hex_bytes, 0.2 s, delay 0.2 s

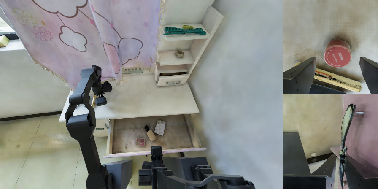R 87 730 -9, -1 92 40, -7 -40 91, 8. L -292 602 348, -20 98 -1, 40 8 -92, 52. Camera 640, 0 85 53, 100 0 0

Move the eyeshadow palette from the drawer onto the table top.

800800800800800800F7C8CAAB37F178187156F554
